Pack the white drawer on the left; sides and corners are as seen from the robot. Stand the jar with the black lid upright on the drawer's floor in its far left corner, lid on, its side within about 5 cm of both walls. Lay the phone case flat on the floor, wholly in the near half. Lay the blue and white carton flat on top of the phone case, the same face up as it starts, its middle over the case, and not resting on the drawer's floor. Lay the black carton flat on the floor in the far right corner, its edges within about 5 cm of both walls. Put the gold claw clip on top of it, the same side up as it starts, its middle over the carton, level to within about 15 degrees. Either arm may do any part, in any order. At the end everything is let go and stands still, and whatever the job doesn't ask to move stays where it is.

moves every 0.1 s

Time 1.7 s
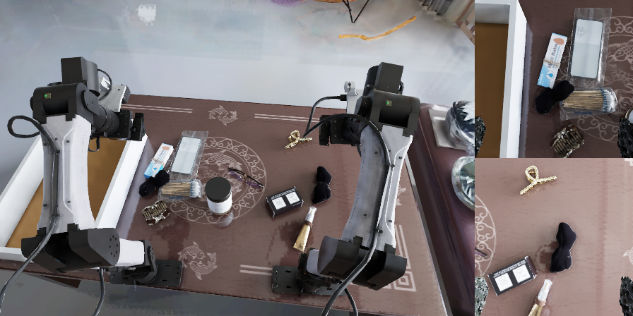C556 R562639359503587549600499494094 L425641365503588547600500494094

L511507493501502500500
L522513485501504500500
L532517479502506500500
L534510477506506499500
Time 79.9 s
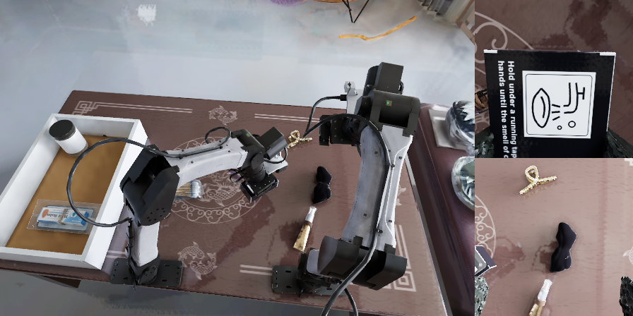C556 R562639359504587549600499494094 L512696355518598512556500417057

L464484514501495498500
L465485513501496498500
L464489512501496499500
L456491512500494499500
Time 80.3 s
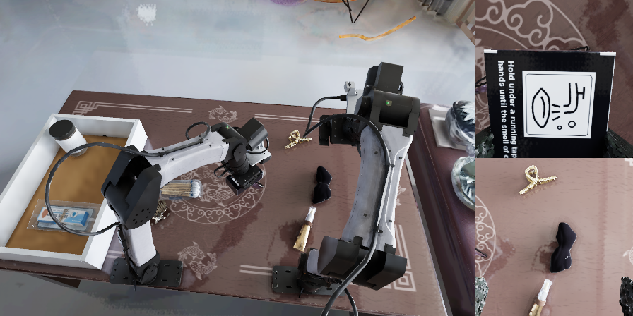C556 R562639359504587549600499494094 L501693360517597515563501423057

L464490510500496499500
L465489510501496498500
L465490509500496498500
L458491510500495498500
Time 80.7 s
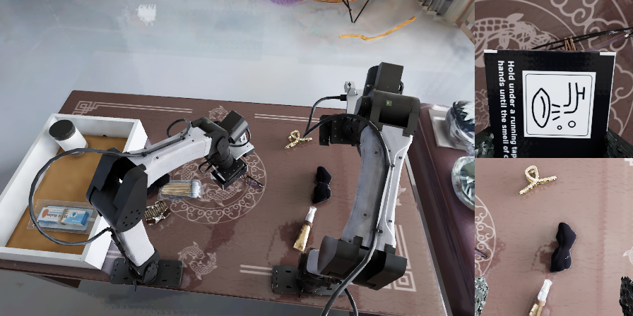C556 R562639359504587549600499494094 L489691364515597517570502428057

L466491508500496498500
L467490506500497498500
L466491506499497498500
L459491508499495498500
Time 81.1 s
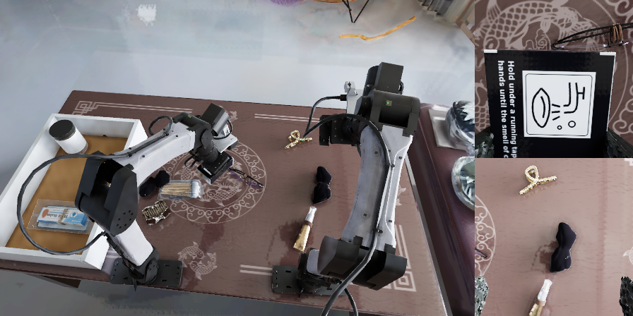C556 R562639359504587549600499494094 L478689369514597519575502434057

L466492506499496498500
L468492504499497498500
L467492504499497497500
L461491507499496497500
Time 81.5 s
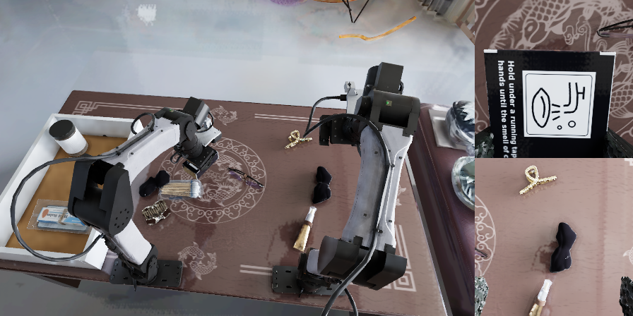C556 R562639359504587549600499494094 L466688372512597520580502441057

L468492505499497498500
L470491504499498498500
L469490505500497497500
L463487510501496497500
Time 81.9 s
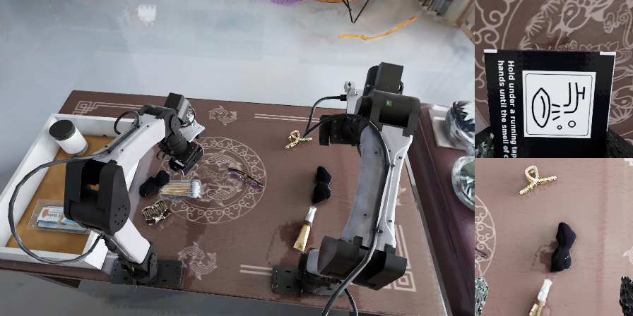C556 R562639359504587549600499494094 L456688375510598519584502446057

L470487510502496497500
L472485511502497497500
L471483513502497496500
L465483516502496496500
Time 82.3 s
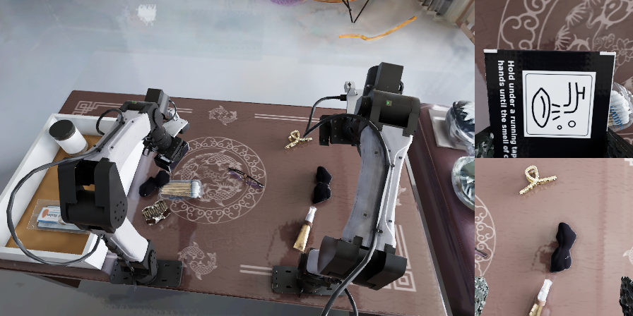C556 R562639359504587549600499494094 L442685378508597521589502454057

L471488513501497497500
L473493512500498497500
L472496512499497497500
L465494516499496497500
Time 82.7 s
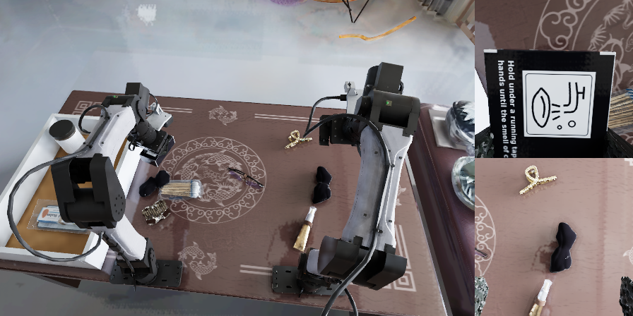C556 R562639359504587549600499494094 L431683381507597522592502461057

L470494513500496497500
L471494514500497497500
L471494513500497496500
L464494517500495496500
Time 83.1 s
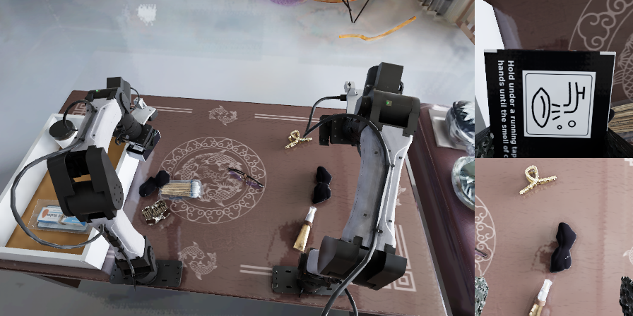C556 R562639359504587549600499494094 L420681385505597523595503469057

L471495513500496497500
L471495513500497497500
L470495512499497497500
L463494515500495497500
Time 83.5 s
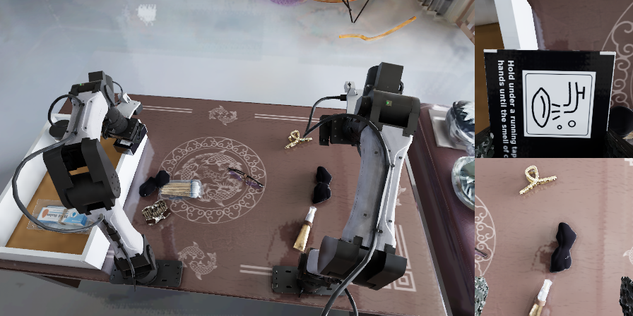C556 R562639359504587549600499494094 L409680390503597524597503476057

L469497512500496497500
L470500511500495496500
L470504511499495496500
L463505515500493496500
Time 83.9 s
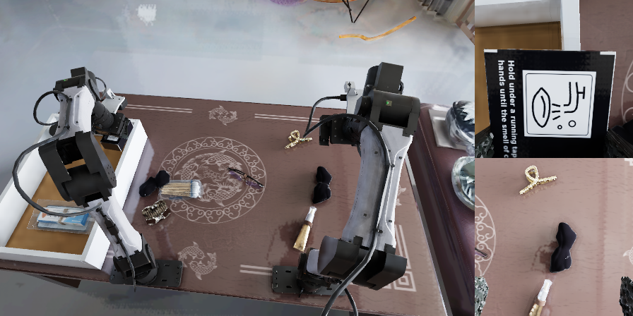C556 R562639359504587549600499494094 L398680393501597524599503484057

L470505511500495497500
L479517508500497497500
L485528506500498497500
L485539508500499497500
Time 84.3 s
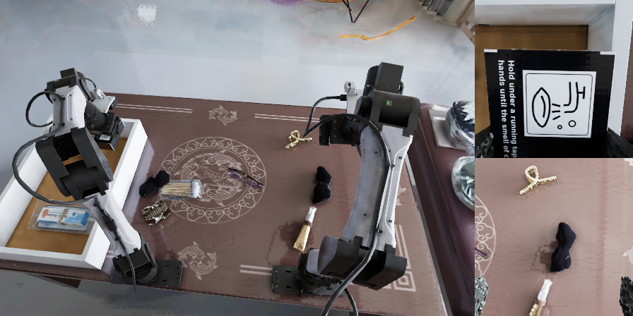C556 R562639359504587549600499494094 L391683395500597523599502489057

L486537507500499497500
L488542507501499497500
L491541508503499498500
L492542508503499498500
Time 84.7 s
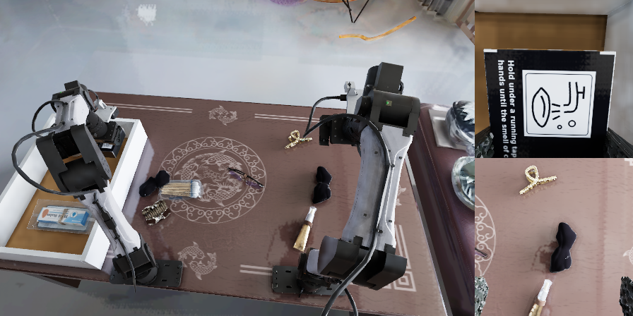C556 R562639359504587549600499494094 L389695394501598521600501491057

L492534509503499498500
L492530510504500498500
L493526508504500499500
L494526506503500498500
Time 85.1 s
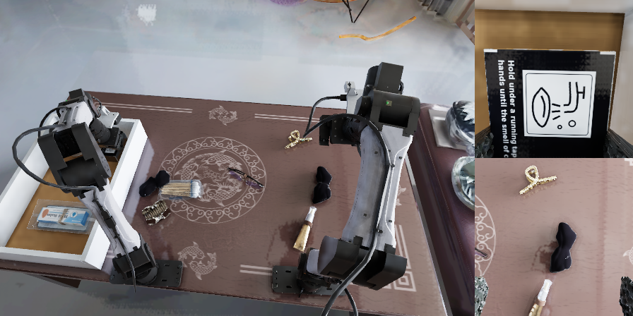C556 R562639359504587549600499494094 L388701395500598522600501492057

L495523505502500498500
L495521504
L496519503
L497519502
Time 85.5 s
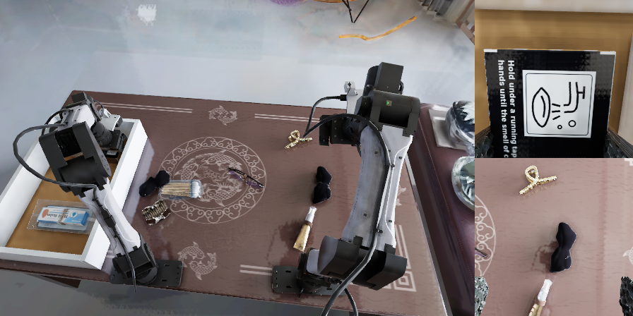C556 R562639359504587549600499494094 L387705396500597523600502492057

L497520501
L497521501
L497520501
L497516501
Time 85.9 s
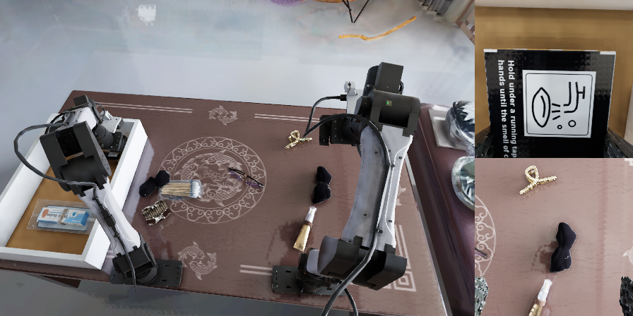C556 R562639359504587549600499494094 L387708396500597523600502492057

L497513501
L497511500
L497511500
L497511500
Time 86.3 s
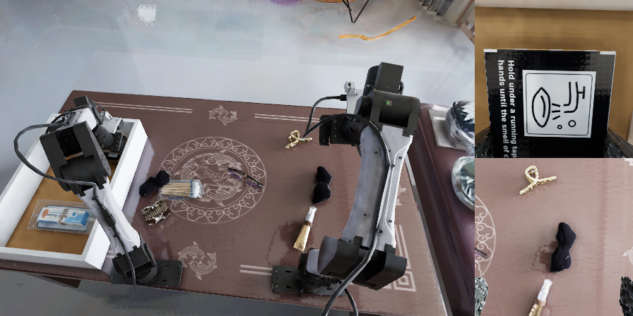C556 R562639359504587549600499494094 L387709396500597523600502492057

L498510500
L500506500
L502502501
L502501501
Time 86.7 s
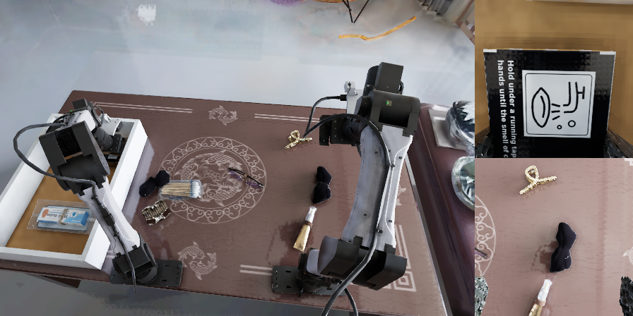C556 R562639359504587549600499494094 L386711396501597523600500493057

L502501501
L502501501
L502501501
hold
hold
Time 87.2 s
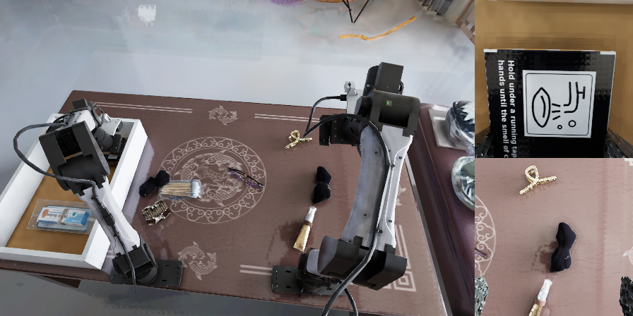C556 R562639359504587549600499494094 L386711396502597523600500492057

hold
L501501500500499499516
L501501500500499499516
L501500500500499500511
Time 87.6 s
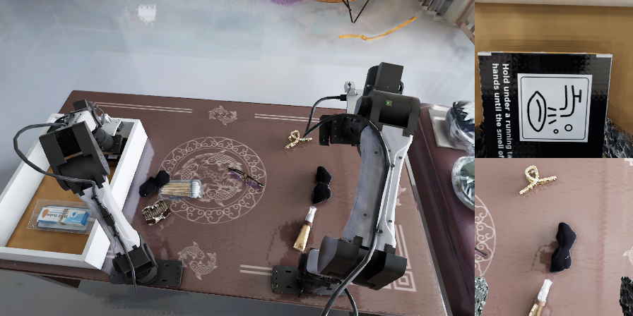C556 R562639359504587549600499494094 L387712397503597524600499491072

hold
L499499498
L498498498
L498498498
L499498498
L499498498
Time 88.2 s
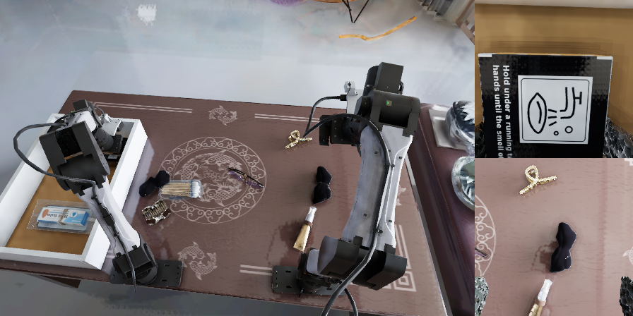C556 R562639359504587549600499494094 L387712397503597525600499492072

L499498498
L498499498
L499498498
L499498498
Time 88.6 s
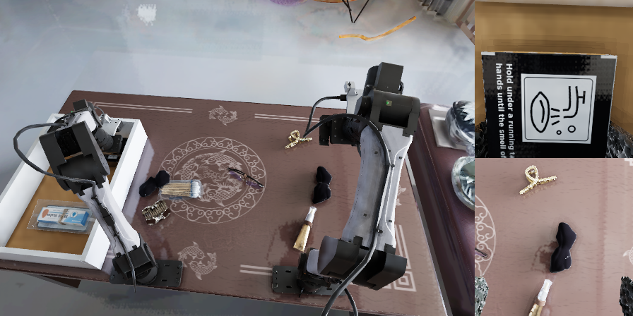C556 R562639359504587549600499494094 L386712397502597524600500492072

L500498499
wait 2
L500498500
L499498500
L500498500
L500483501
L501468501
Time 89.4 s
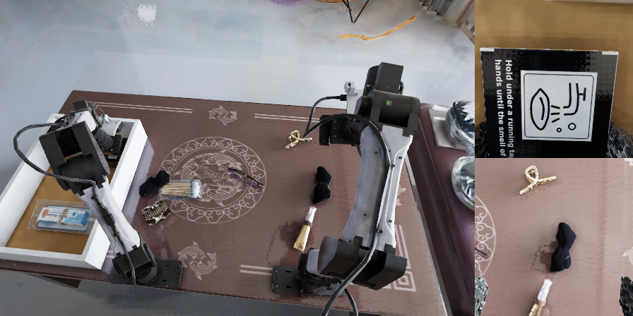C556 R562639359504587549600499494094 L386711396502597523600499493072

L502445502503505500500
L503424505507508500500
L512413504510513499500
L523410503512517498500
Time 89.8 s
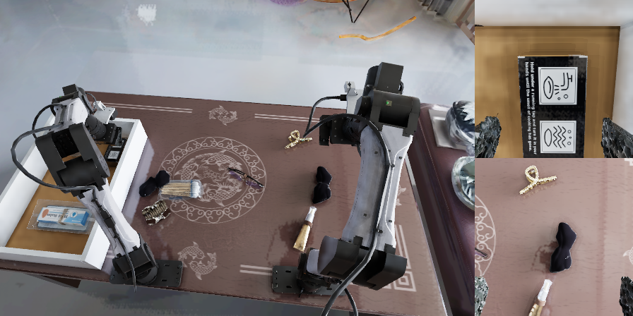C556 R562639359504587549600499494094 L386697397502597525599501489072

L538434501510517496514
L549459499507517495514
L557478501506516493507
L545488501504513494500
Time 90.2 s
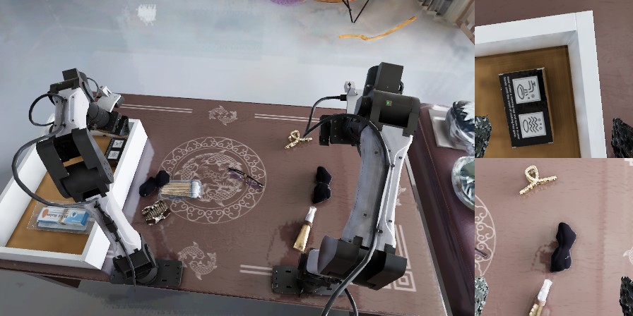C556 R562639359504587549600499494094 L398682399509594532597500474085

L542493500505511494500
L543495502506510495500
L550495504508511495500
L542491510510509496500
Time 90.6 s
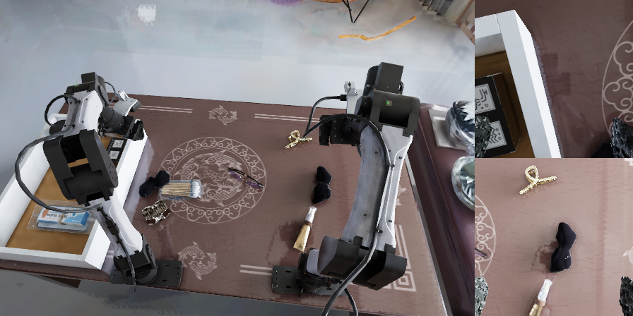C556 R562639359504587549600499494094 L411684396516595528594495465085

L540489513511508496500
L540490513512507496500
L547492512511508495500
L541491512511507495500
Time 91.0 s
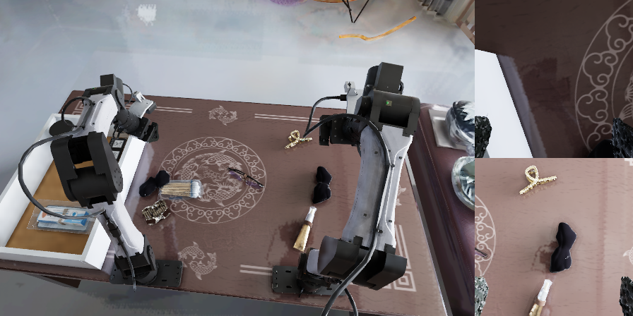C556 R562639359504587549600499494094 L422686397520593530591494458085

L540490514511507494500
L541491513511506494500
L548492512511508494500
L542490511511507494500
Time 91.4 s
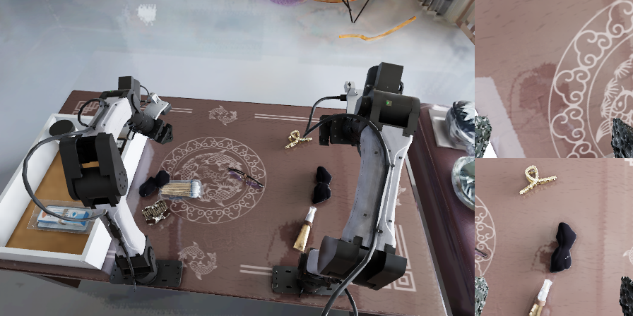C556 R562639359504587549600499494094 L434688399524592531587494452085

L542488512512507494500
L541488513512506494500
L548490513512508493500
L542489512511507494500
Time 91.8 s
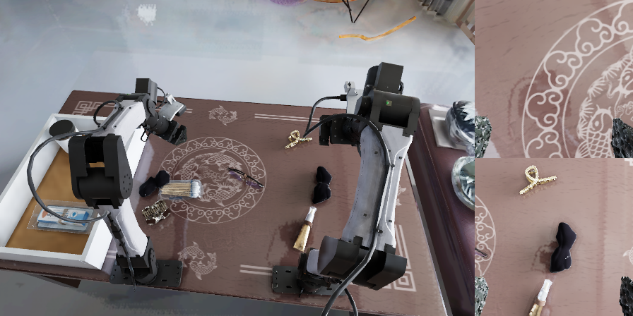C556 R562639359504587549600499494094 L444689400528590533584494447085

L542489512510507493500
L543490512510507493500
L550493511510508493500
L543495509509507493500
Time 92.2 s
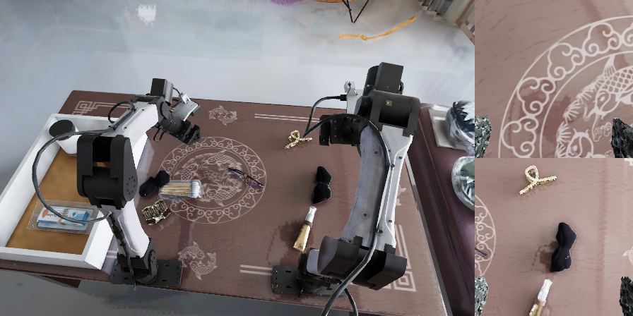C556 R562639359504587549600499494094 L458689401533587536579495440085

L543497510508507493500
L543499511508507493500
L550501512508508492500
L544504510506508493500
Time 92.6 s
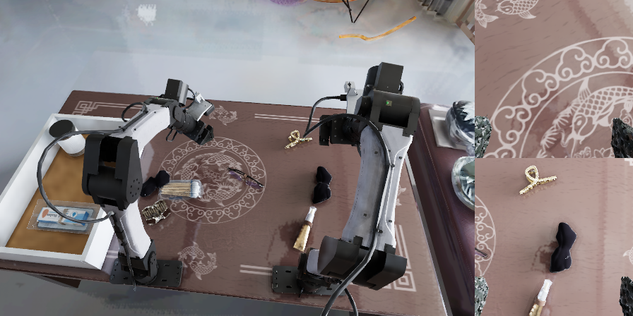C556 R562639359504587549600499494094 L469688402538584538575496434085

L544507510505508493500
L545507511506507493500
L552506512507509493500
L545502512507508493500
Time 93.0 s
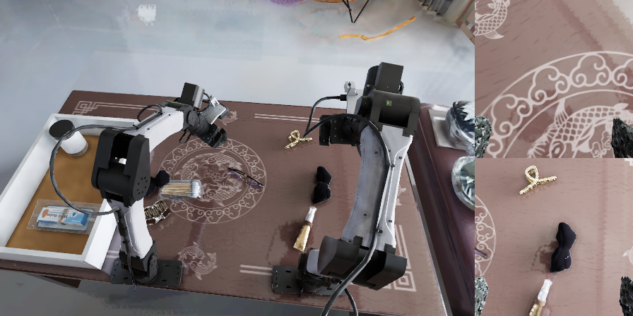C556 R562639359504587549600499494094 L479691402542583537571495430085

L545501514507508493500
L547497517508507492500
L555495518509508491500
L549493516509508491500
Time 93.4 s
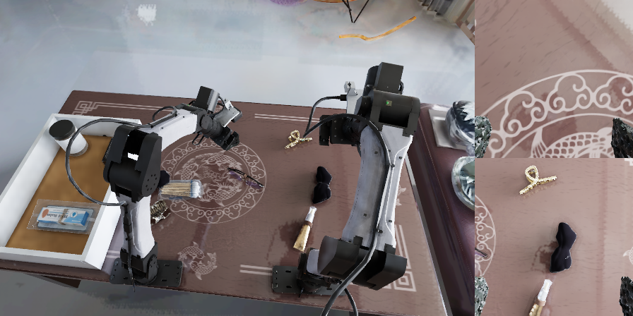C556 R562639359504587549600499494094 L492696403547582535565495424085

L549493515509508491500
L549493516509508491500
L556494517509509491500
L549494514508508492500
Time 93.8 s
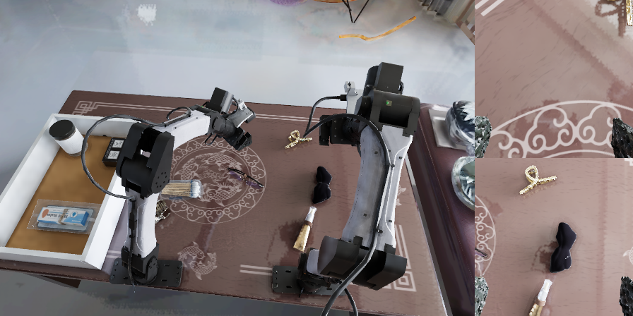C556 R562639359504587549600499494094 L504697405551579534560496420085

L550495513507507492500
L550495513507507491500
L557496514508508491500
L548497511507507492500
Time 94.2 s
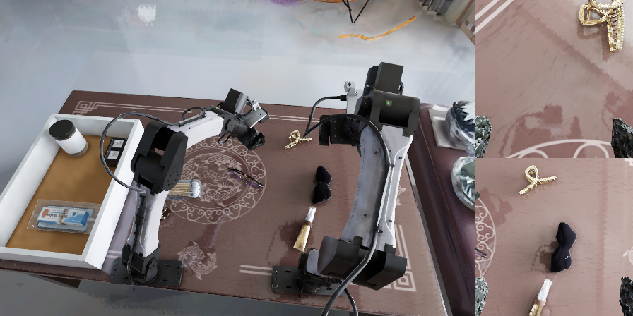C556 R562639359504587549600499494094 L514698406554577534556497417085

L549498510507508492500
L548497511507508491500
L549497513508508491500
L546498509507508491500
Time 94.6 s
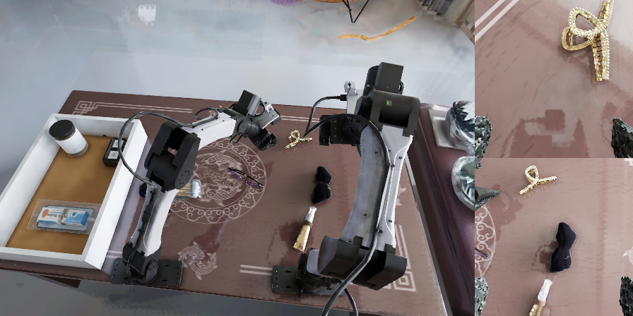C556 R562639359504587549600499494094 L525700408558575533551498414085

L537497507506507492500
L532496507505507492500
L530494508505506492500
L529495507505507492500
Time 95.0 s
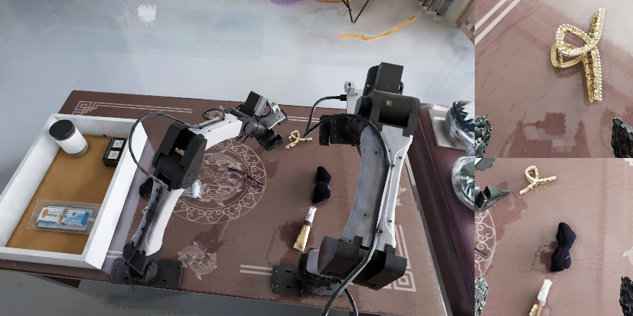C556 R562639359504587549600499494094 L532702409561573531547498412085

L528496505505507492500
L527497503505507492500
L526497504505506493500
L526496505505506493500
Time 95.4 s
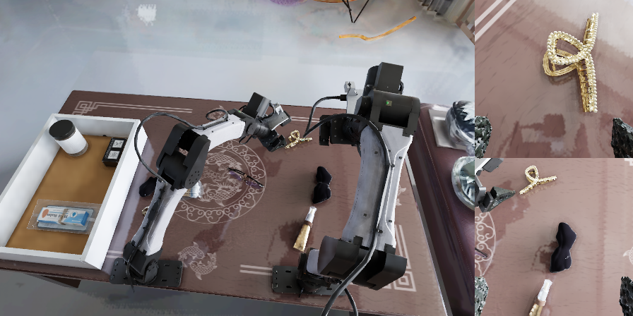C556 R562639359504587549600499494094 L535703409563572530545498411085

L527495506506507492500
L523495505505506493500
L520495504505505493500
L518494504505505494500
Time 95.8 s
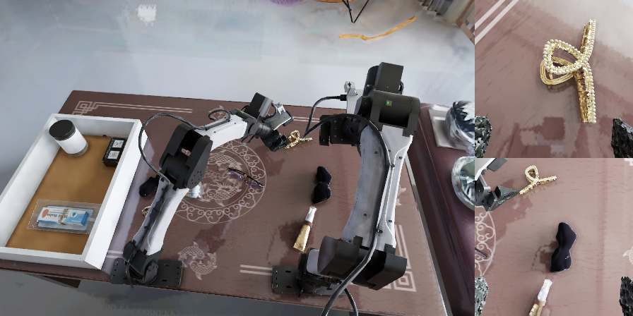C556 R562639359504587549600499494094 L537704410564571529544497410085

L517494503505505494500
L517494503505505494500
L517494503505505494500
L515494503504504495500
L511495503504503496500
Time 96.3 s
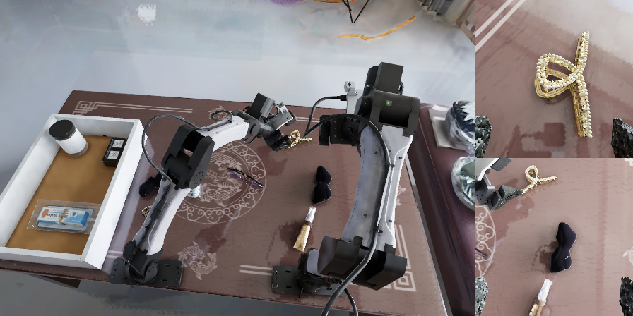C556 R562639359504587549600499494094 L540703410568568529541498409085

L506496502503502498500
L501497502
hold
hold
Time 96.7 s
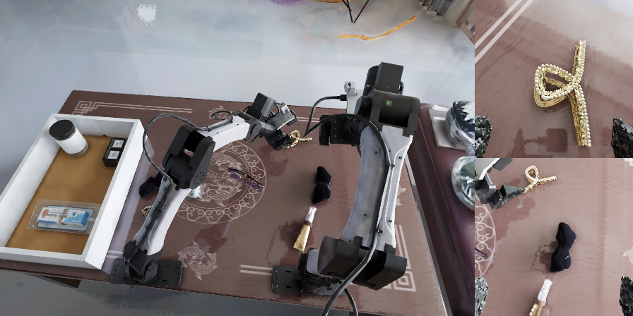C556 R562639359504587549600499494094 L542702410569566529539500408085

hold
hold
L509507502
L518513504499501500500
L517514502
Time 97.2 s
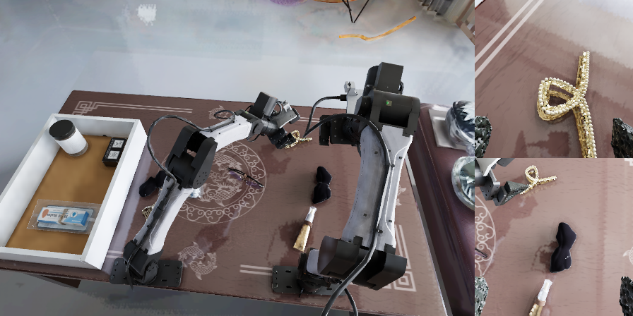C556 R562639359504587549600499494094 L545702413571564530539501408085

L516519498497501502500
L513519497496500503500
L512517500497500502500
L506516498496499503500
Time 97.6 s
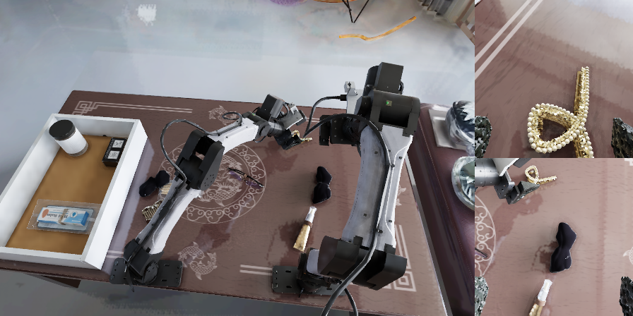C556 R562639359504587549600499494094 L551705414572563530536502407085

L503518496495499504500
L502517497495498504500
L503515497496498503500
L502516496495498503500
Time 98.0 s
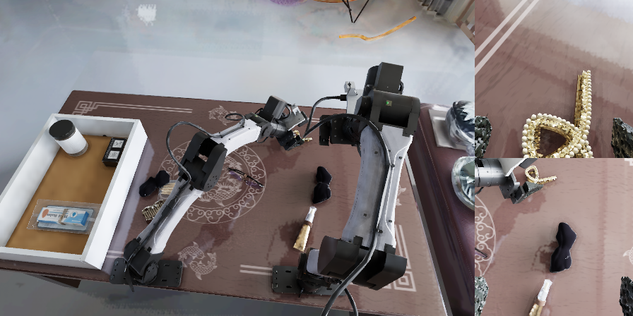C556 R562639359504587549600499494094 L553707415572563529536502407085

L502517497495498504500
L502516498495497504500
L501515497495497504500
L498514496495497504500
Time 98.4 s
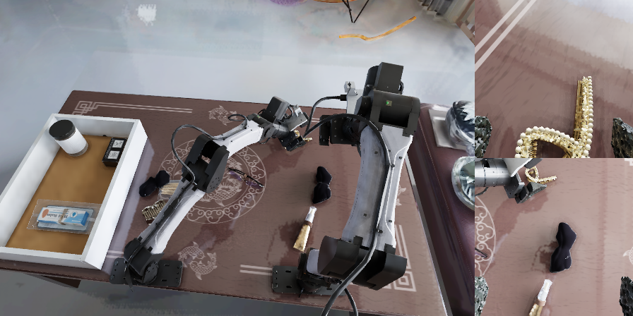C556 R562639359504587549600499494094 L556709415572563529535502406085

L496513496495497504500
L495512497495497504500
L495511497496497504500
L495511497496497504500
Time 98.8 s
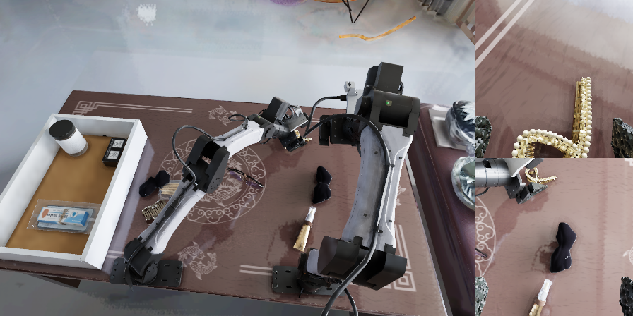C556 R562639359504587549600499494094 L556710415572563528535502406085

L494511497496497504500
L495510497496497503500
L496508498497498503500
L497507498498499502500
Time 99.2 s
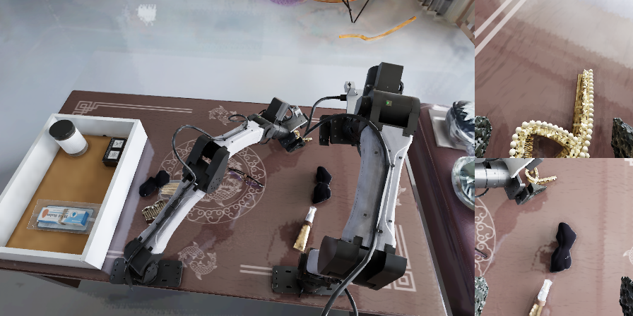C556 R562639359504587549600499494094 L555711415570565528537500407085

L498505498
L499503499
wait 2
L500502499
L500502499
L500502499
L500502499
hold
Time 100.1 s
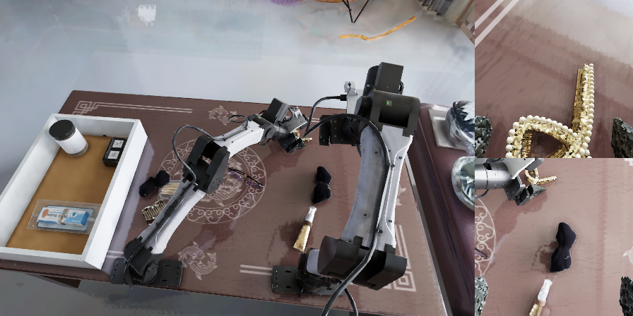C556 R562639359504587549600499494094 L554712414570566528538499407085

hold
hold
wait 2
L500499501500500500495
L500499501500500500495
